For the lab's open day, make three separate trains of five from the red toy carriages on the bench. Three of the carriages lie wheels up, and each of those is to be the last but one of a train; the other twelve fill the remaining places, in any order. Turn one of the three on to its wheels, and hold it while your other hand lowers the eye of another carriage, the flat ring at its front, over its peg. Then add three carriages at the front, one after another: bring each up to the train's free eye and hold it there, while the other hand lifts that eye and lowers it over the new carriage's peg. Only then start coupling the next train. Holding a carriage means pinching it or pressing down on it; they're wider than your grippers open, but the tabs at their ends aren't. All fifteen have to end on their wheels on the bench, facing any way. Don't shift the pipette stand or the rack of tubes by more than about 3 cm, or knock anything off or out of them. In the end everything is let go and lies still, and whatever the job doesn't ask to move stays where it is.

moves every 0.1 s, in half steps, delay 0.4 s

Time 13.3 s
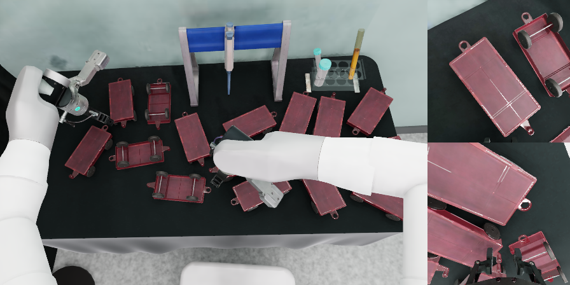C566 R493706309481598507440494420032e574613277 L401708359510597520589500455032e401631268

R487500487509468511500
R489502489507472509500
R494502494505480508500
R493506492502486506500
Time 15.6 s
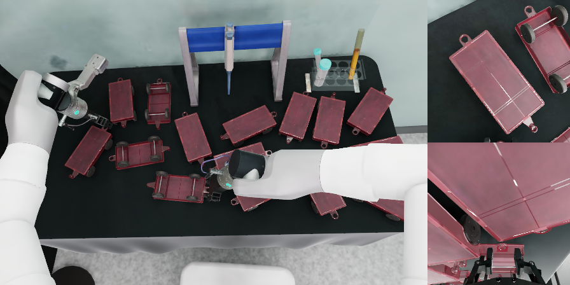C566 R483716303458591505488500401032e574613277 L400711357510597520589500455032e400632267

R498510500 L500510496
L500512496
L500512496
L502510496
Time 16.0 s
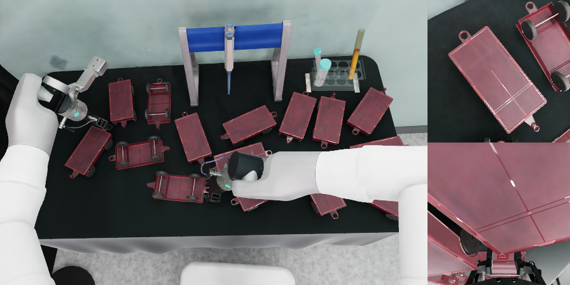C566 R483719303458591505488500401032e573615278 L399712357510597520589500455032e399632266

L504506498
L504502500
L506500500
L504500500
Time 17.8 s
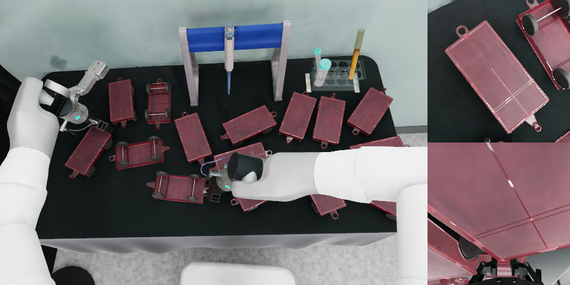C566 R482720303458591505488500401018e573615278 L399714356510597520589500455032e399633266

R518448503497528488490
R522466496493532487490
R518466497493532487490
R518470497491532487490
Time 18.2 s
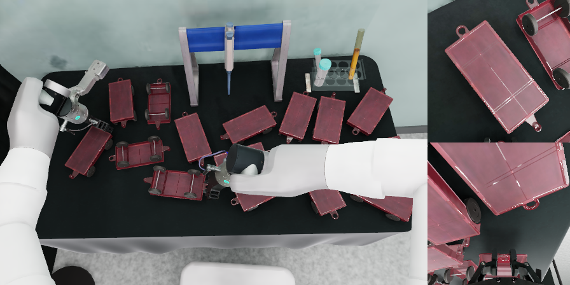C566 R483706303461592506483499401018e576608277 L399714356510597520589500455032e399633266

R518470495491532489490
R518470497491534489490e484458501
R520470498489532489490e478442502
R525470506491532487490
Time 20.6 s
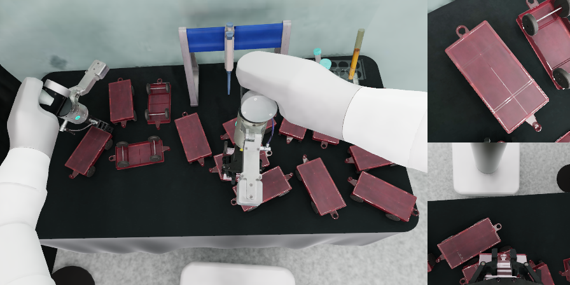C566 R504673296485593467401489512018e571581273 L399714356510597520589500455032e399633266

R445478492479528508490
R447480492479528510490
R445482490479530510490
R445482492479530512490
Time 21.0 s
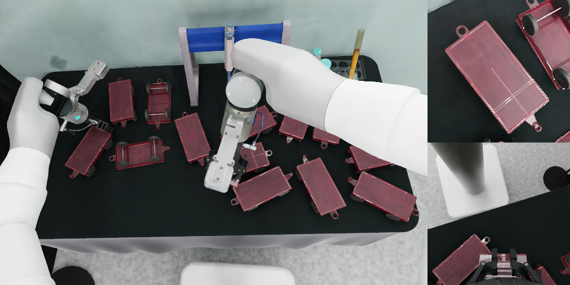C566 R494668295476587457407492535018e565582274 L399714356510597520589500455032e399633266

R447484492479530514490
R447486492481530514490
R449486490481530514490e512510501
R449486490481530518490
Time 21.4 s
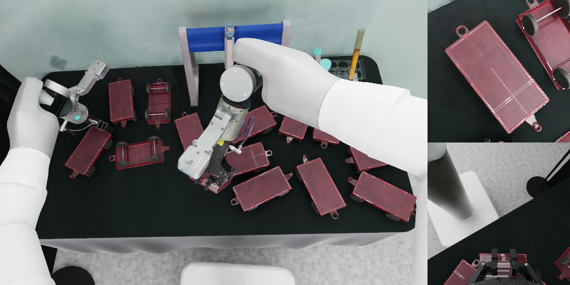C566 R483664293461578451417494555018e564585276 L399714356510597520589500455032e399633266

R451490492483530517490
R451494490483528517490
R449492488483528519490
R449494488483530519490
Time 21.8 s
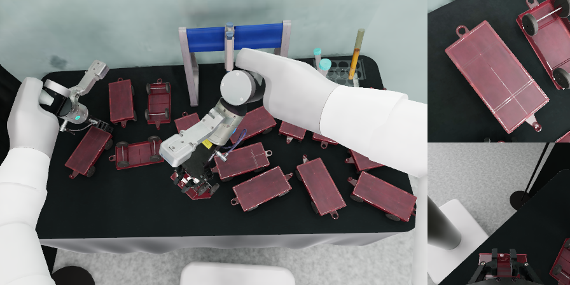C566 R472661291443566451432495573018e566588276 L399714356510597520589500455032e399633266

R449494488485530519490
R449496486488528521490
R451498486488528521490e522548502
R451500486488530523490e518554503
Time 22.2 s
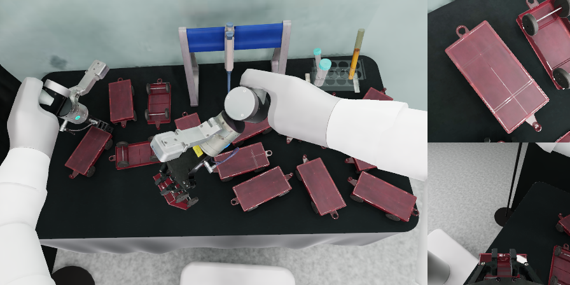C566 R461659290425552459450496587018e570592277 L399714356510597520589500455032e399633266

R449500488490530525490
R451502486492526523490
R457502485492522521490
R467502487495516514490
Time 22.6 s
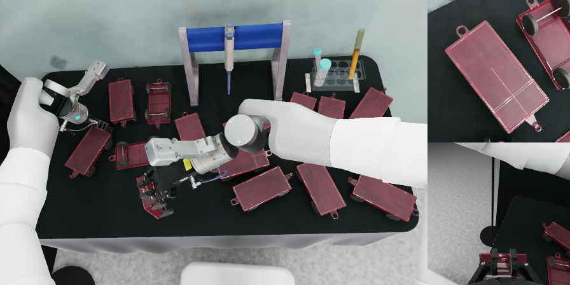C566 R450659289411537474471497596018e574599277 L399714356510597520589500455032e399633266

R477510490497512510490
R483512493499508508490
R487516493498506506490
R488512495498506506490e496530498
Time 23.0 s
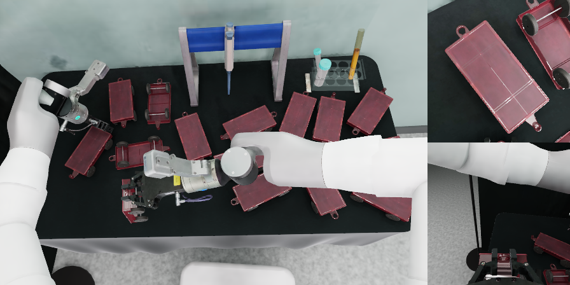C566 R441660288403523490490499599018e574608278 L399714356510597520589500455032e399633266

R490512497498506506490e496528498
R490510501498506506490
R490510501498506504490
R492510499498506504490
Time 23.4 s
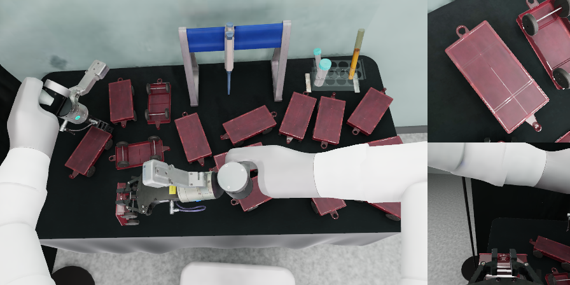C566 R438662286402518496496499600018e572612278 L399714356510597520589500455032e399633266

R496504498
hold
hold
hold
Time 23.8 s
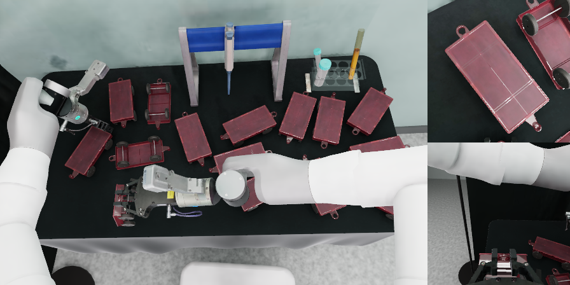C566 R436664286401514500500500600018e571617278 L399714356510597520589500455032e399633266

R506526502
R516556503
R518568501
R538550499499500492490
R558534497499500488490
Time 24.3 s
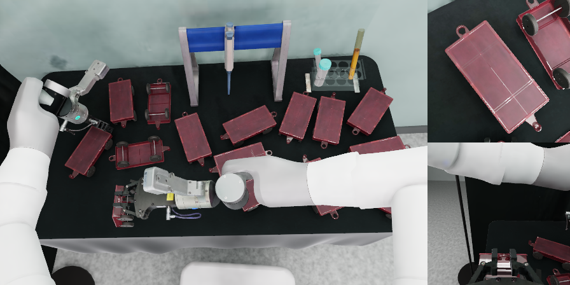C566 R436665286401513501501500600018e571618278 L399714356510597520589500455032e399633266

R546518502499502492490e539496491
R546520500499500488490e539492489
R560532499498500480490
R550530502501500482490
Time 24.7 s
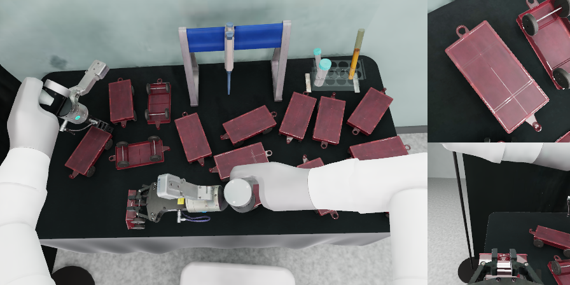C566 R442676286401516501501500600018e573622277 L399714356510597520589500455032e399633266

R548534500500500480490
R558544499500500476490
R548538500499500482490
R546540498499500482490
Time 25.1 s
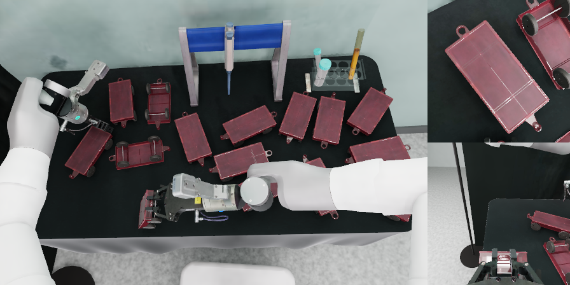C566 R451679286403524501501500600018e581619275 L399714356510597520589500455032e399633266

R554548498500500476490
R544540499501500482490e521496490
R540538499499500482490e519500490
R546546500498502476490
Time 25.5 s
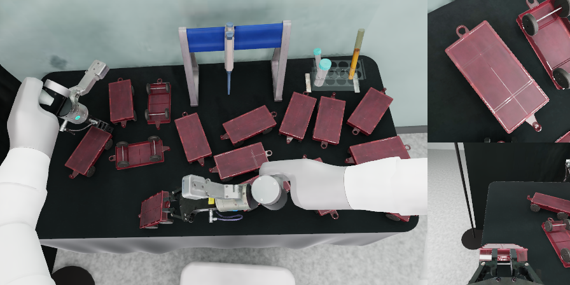C566 R460685286407536501501500600018e585615273 L399714356510597520589500455032e399633266

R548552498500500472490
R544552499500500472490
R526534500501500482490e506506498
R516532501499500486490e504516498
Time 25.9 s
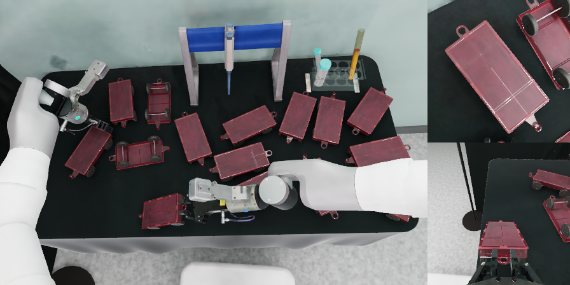C566 R469693286413548501501500600018e588613272 L399714356510597520589500455032e399633266

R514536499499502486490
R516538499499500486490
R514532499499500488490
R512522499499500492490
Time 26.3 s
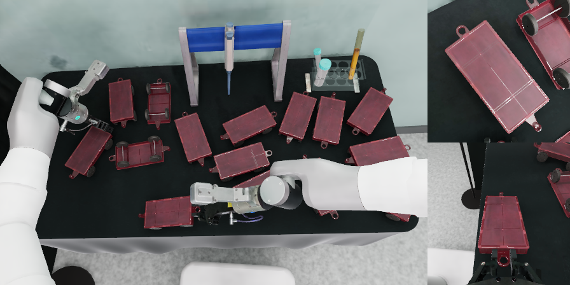C566 R475701286421561501501500600018e588611272 L399714356510597520589500455032e399633266

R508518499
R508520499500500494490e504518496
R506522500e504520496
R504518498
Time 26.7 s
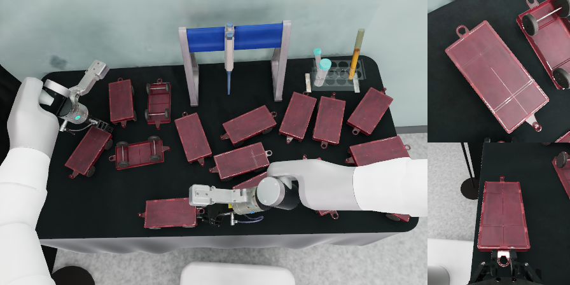C566 R477707286426567501501500600018e587613273 L399714356510597520589500455032e399633266

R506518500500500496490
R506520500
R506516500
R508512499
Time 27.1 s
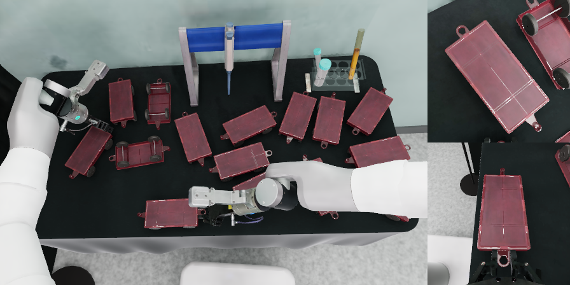C566 R478710286427569501501500600018e587615272 L399714356510597520589500455032e399633266

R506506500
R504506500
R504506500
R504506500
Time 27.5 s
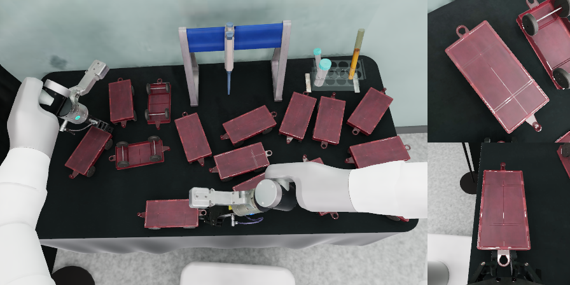C566 R478712286428570501501500600018e586617273 L399714356510597520589500455032e399633266

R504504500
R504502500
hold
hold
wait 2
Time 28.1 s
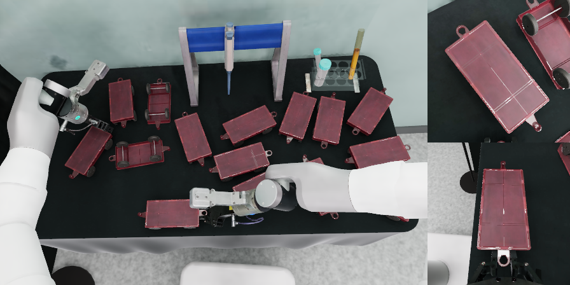C566 R479713286428570501501500600018e586617273 L399714356510597520589500455032e399633266

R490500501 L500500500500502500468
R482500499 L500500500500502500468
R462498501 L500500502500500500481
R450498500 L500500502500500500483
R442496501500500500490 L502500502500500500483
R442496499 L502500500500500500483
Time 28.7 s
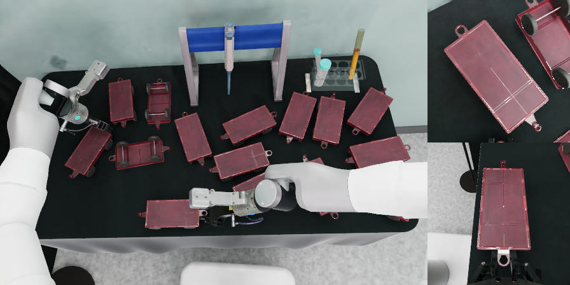C566 R478713286429570501501500600018e585617273 L399715355510597520589500455019e399633266

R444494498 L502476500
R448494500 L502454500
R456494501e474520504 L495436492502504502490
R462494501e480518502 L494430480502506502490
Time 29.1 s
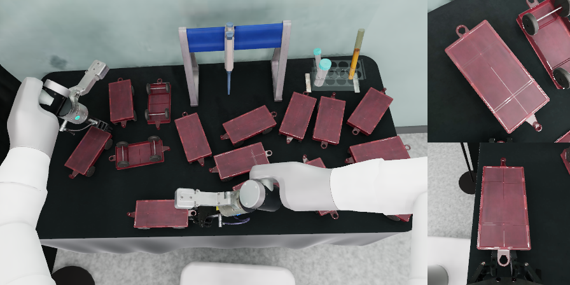C566 R469713286430571501501500600018e579619275 L399715356510597520589500455018e399633266

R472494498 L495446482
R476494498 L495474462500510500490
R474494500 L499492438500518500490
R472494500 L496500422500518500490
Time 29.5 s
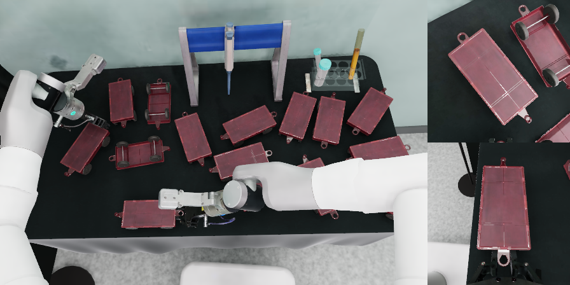C566 R461713286430571501501500600018e573622277 L400706354511597519588500453018e395630263

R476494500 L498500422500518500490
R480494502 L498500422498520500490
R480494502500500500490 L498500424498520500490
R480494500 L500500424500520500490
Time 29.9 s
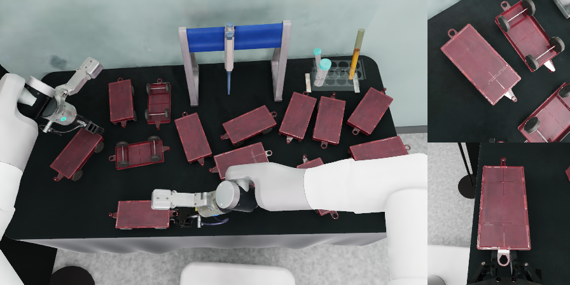C566 R457713286430571501501500600018e570623277 L400700345512597519584500446018e386627255

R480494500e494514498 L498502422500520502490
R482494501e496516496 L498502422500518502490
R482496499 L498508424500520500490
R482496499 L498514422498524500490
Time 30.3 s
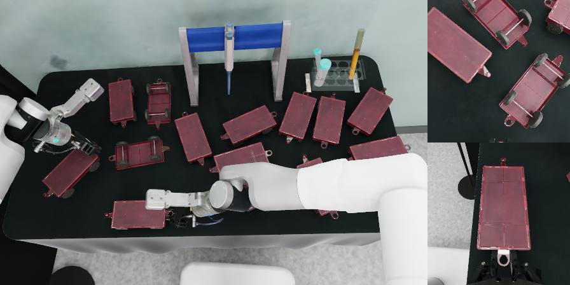C566 R454713286430572501501500600018e567624277 L400700330515597517575500434018e378624242

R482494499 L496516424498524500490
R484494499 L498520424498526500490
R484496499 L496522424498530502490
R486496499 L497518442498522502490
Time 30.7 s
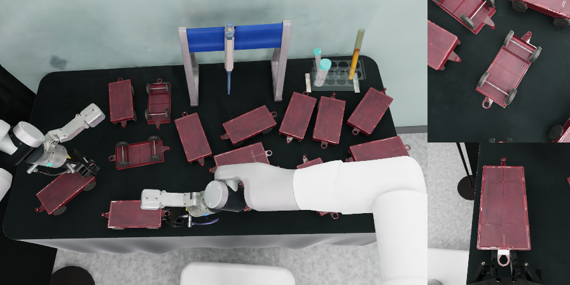C566 R452713286430572501501500600018e566626277 L400701316518597515564500423018e373618231

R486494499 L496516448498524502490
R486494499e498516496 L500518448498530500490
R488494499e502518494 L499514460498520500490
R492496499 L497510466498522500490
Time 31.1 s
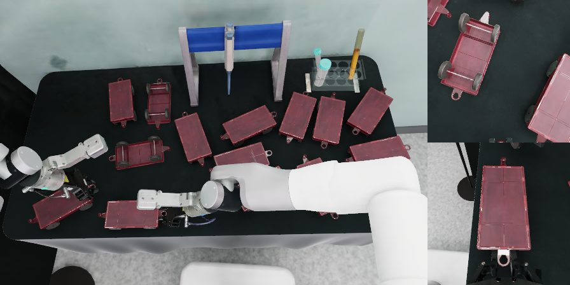C566 R450713286430572501501499600018e564626277 L401705302520597511548500412018e370610223

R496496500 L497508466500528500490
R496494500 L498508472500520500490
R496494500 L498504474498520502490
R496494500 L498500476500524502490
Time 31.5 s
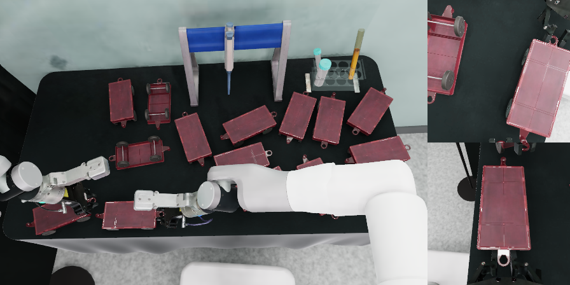C566 R448713286431572501500499600018e564628277 L401708294522597507532500405018e370607220

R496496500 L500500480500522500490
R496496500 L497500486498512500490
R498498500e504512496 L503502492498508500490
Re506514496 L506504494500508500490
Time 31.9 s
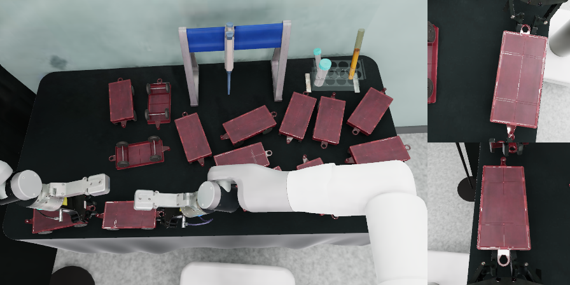C566 R448713286430572501501500600018e564629276 L401709288522597504515500401018e370605219

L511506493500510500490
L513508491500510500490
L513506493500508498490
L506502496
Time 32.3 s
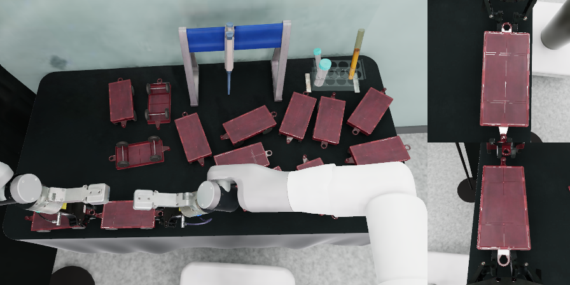C566 R448713286430571501500500600018e564629276 L401709286522597501505500400018e370605219

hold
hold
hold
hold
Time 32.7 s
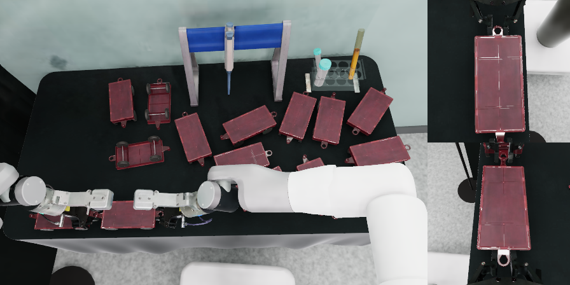C566 R448713286430571501501500600018e564630276 L403710285523597500500500400018e370605219

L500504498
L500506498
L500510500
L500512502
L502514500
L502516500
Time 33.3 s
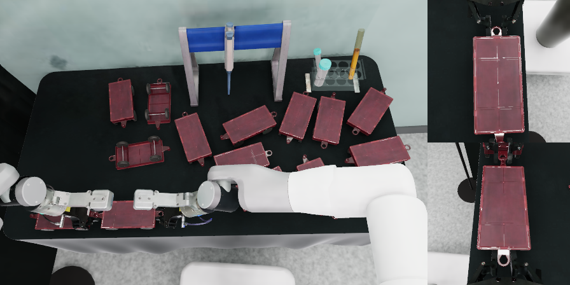C566 R448713286430571501501500600018e564630276 L403710284523597500499500400018e370605219

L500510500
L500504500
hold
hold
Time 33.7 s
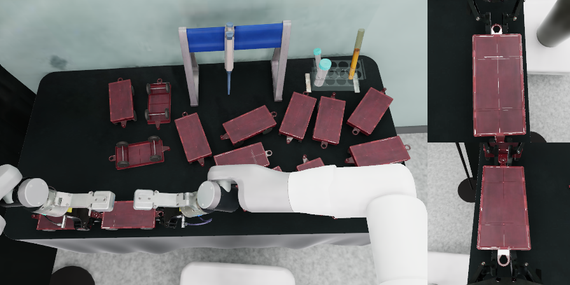C566 R448713286430571500501500600018e564630276 L403712285523597500499500400018e370606220

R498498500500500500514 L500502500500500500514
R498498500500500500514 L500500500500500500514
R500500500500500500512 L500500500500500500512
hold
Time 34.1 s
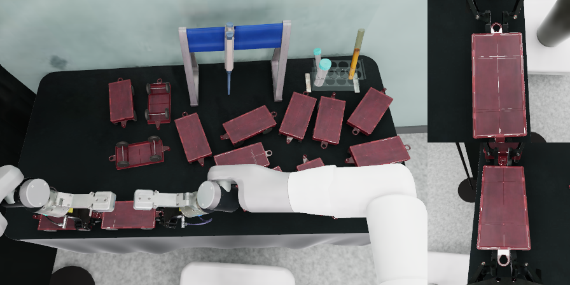C566 R448713286430571500501500600018e565630276 L403713285523597500499500400018e370607220

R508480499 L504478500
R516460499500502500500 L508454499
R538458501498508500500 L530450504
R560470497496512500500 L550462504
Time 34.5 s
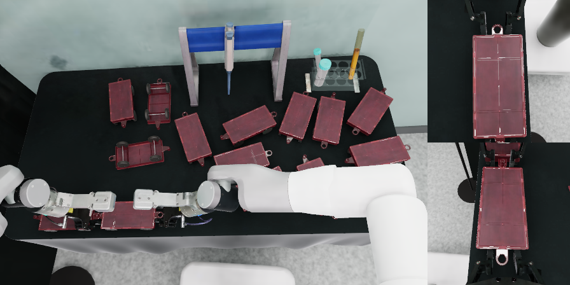C566 R448712286430571501501500600030e565630276 L403713284523597500499500400030e370606220

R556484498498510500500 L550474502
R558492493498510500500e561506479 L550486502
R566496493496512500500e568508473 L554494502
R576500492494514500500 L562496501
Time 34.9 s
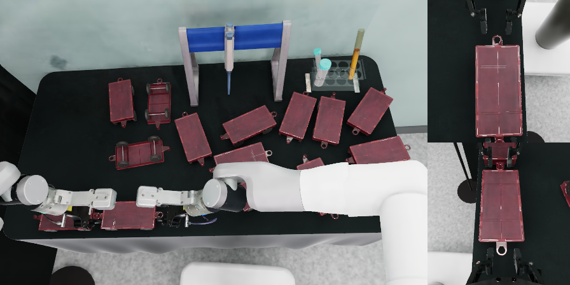C566 R453706286430571503505501600030e571627275 L407707284522598500500500400030e370604219

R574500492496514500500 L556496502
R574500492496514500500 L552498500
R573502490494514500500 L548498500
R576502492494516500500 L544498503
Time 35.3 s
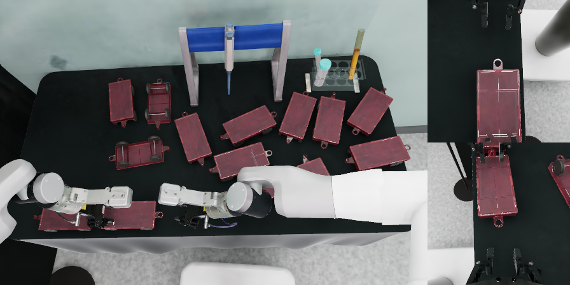C566 R466705286430571507513502599030e584627271 L417704284522597500500500400030e370607220

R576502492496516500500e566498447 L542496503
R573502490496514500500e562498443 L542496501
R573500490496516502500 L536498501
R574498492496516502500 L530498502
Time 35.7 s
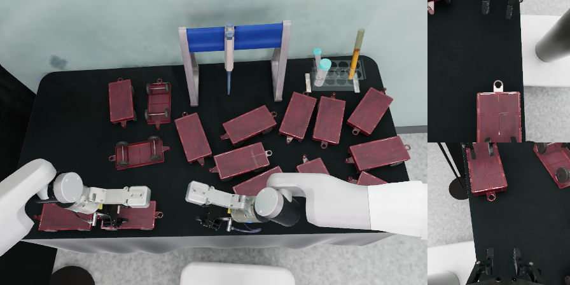C566 R481704285431571513523505597030e598625264 L427704284522597500500500400030e370611223

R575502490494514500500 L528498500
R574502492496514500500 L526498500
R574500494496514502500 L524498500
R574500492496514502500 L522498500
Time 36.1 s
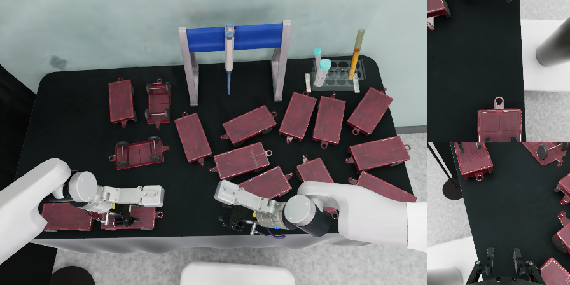C566 R496704284432571519534507594030e610624253 L434704284523597500499500400030e371615226

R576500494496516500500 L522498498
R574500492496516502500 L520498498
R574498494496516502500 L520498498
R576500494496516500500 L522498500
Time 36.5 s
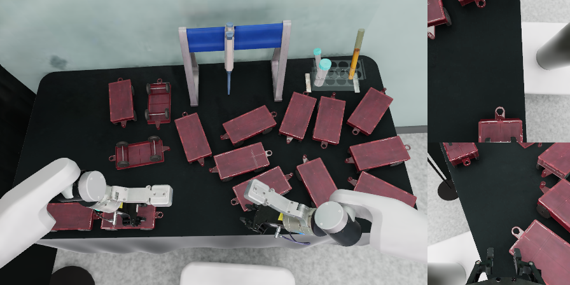C566 R511705283434571524543510590030e619620241 L438704285523597500499500400030e372618229

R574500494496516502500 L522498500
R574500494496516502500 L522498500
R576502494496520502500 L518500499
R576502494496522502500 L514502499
